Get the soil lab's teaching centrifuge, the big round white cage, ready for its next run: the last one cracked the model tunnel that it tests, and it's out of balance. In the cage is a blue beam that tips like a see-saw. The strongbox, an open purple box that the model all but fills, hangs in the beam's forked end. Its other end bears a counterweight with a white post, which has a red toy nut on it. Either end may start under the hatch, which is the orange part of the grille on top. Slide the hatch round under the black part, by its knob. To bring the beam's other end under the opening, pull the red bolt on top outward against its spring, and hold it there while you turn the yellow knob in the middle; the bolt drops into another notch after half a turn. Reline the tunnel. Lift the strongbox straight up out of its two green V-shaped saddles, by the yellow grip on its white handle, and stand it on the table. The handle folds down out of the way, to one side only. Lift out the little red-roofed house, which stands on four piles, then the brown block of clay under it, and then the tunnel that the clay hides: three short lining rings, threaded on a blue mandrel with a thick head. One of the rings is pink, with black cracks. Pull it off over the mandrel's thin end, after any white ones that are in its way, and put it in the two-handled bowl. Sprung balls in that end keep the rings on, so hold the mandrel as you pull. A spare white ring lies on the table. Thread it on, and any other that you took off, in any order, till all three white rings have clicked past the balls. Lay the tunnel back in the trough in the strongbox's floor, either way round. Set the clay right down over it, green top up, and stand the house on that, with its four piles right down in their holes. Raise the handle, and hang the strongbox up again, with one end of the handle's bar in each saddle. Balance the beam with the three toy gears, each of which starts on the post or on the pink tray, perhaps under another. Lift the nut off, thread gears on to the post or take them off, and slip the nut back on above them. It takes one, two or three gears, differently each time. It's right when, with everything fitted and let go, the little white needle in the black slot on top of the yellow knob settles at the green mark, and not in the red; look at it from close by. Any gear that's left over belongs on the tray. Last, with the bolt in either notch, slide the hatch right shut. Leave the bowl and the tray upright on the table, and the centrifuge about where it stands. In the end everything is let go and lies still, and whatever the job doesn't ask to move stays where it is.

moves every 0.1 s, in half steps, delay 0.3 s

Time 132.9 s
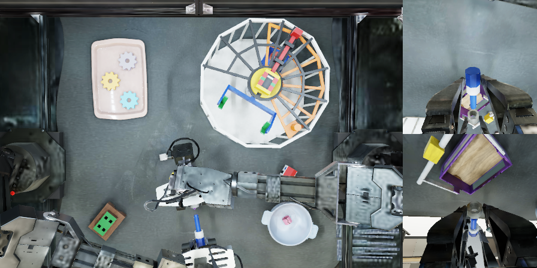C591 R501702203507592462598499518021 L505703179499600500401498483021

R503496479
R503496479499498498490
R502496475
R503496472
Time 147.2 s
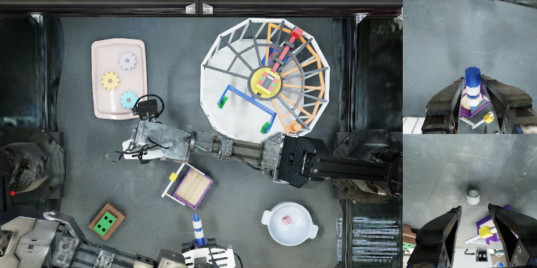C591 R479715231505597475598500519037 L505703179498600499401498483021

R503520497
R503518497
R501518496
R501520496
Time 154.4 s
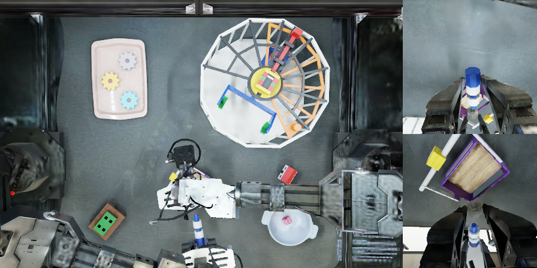C591 R501704204504597475598500517021 L505703179498600499401498483021

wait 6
R499494504493498498490
R496490507487496497490
R494492510489498499490
R495502512
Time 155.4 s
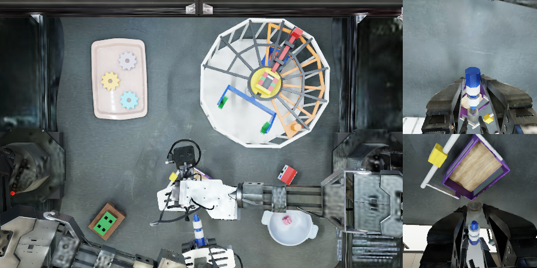C591 R501703204504597474598501518021 L505703179498600499401498483021

R498508507
R497508505
R497508505
R499510504
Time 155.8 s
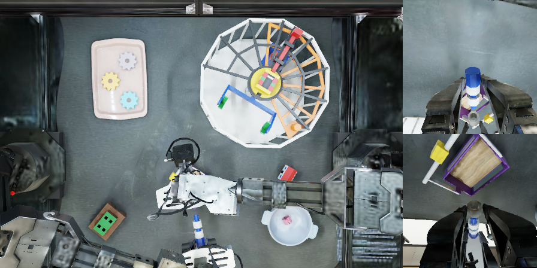C591 R501700204504595470598502518021 L505703179498600499401498483021

R499510504
R497510505
R499508504
R501504502
hold
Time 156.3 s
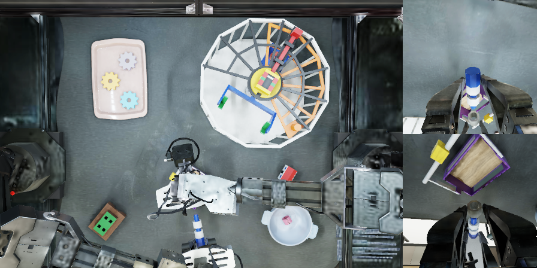C591 R501701204504595470598502519021 L505703179498600499401498483021

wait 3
R502502493
R503502487501498498490
R506504484
R505500478
R506500474
R506500476
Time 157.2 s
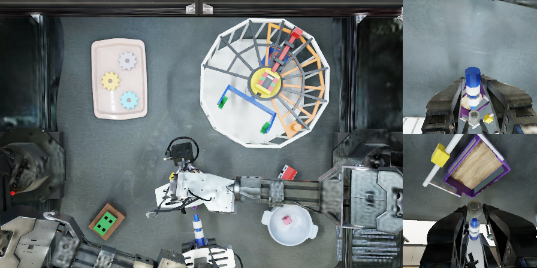C591 R501702204505595470598501519021 L505703179498600499401498483021

R504500476
R504500476501500498490
R508500475
R506500476
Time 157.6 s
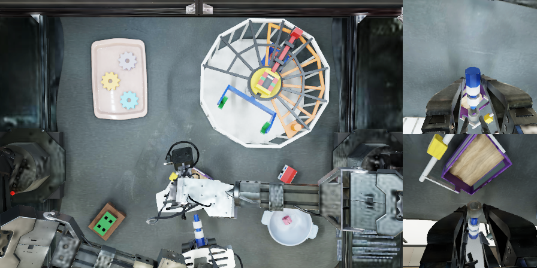C591 R501702202506595470598500519021 L505703179498600499401498483021

R506500476
R506498476
R506500476
R506500476
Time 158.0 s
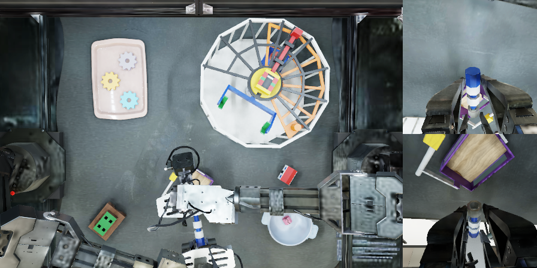C591 R502702199506595470598499519021 L505703179498600499401498483021

R508500475
R511500470501498498490
R512500468 L502500506
R510500468 L502500506
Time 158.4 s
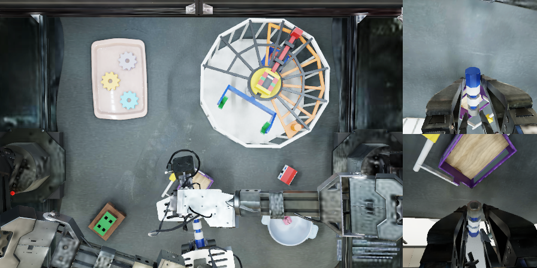C591 R502702197506595470598499519021 L505703178498600499401498484021

R510500468 L502502508
R509500471 L502500508
R511498470499494498490 L502500508
R509498471 L502500508
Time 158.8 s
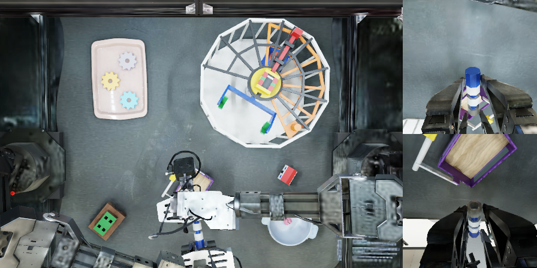C591 R502702196506596471598499517021 L505703178499600499401498484021

R509500471 L502500508
R509502473 L502500506
R506502490
R501502504
R500500506
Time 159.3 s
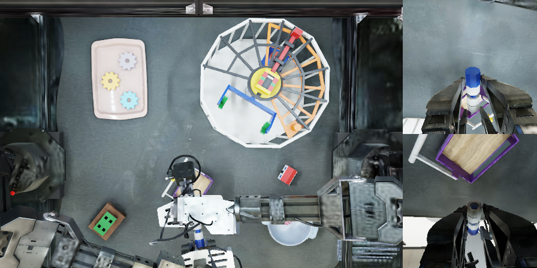C591 R502702194507595471598498519021 L505703178498600499401498484021

R502500506
R502502506500502500523
R501500504500502500523
R499500504500500500516
R497496505 L497500490
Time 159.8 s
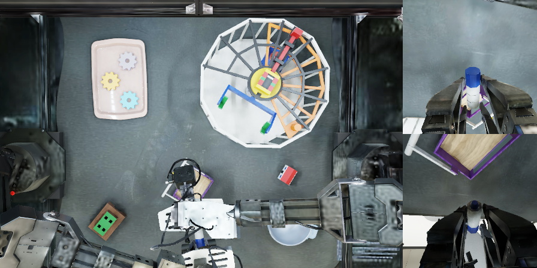C591 R503702192508595471598498520024 L505703179498600500401498483021

R497498505 L496500485
R497498505 L496500486
R497498505 L497500488
R497498505 L497500490
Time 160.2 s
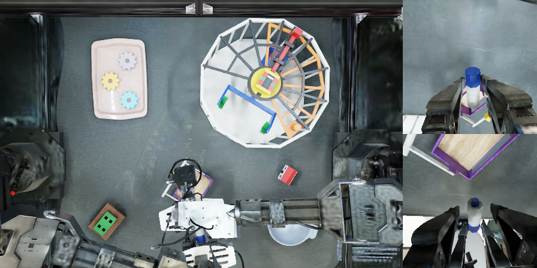C591 R503702192508595471598498520043 L505703181498600500402498482021

R497498503 L498500494
R495480514501502502500
R491460523499502504500
R498450546501504504500
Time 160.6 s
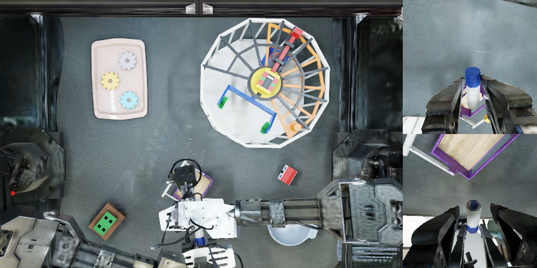C591 R503702192508595471598498520043 L505703179498600500401498483021

R506444564503506503500
R510454562503506503500
R536468542505514503500
R563482529507522502500
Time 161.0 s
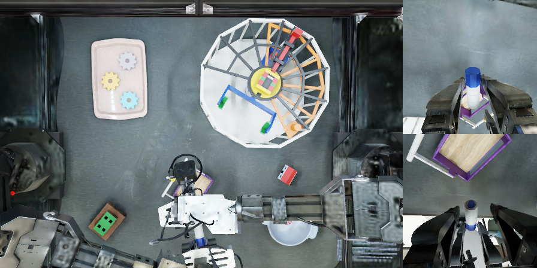C591 R504698196509595471598497519043 L505702179498600500401498483021

R569484517509524504500
R573490518509524504500 L496500509500506500490
R577498519509524502500 L492498517502512499490
R580502521509524502500 L487496520502514499490
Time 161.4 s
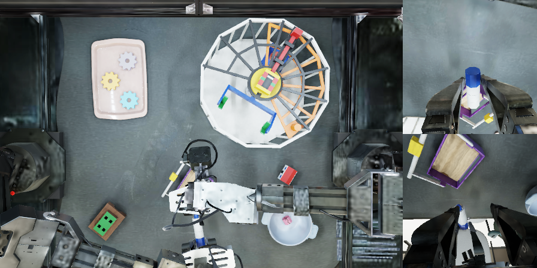C591 R510694204505596474600497509043 L505702179499600500401498483021

R580504522509524502500 L485498531502518499490
R582506522511524501500 L488500540502524499490
R580506522511524501500 L487504545502524499490
R582512520508524500500 L487504545500524500490
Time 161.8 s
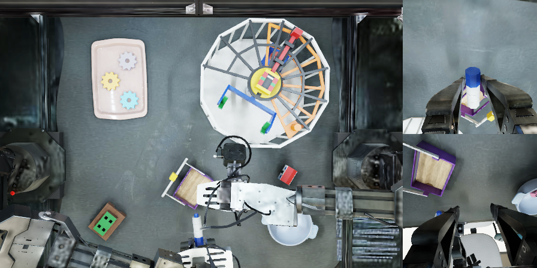C591 R523693207500598478600498494043 L504702180499600500400499491021

R584516521508524500500 L484504543500526500490
R582520522510524499500 L484506541502524499490
R582526520510524499500 L484506541502524499490
R582530520510524499500 L484508541502526499490
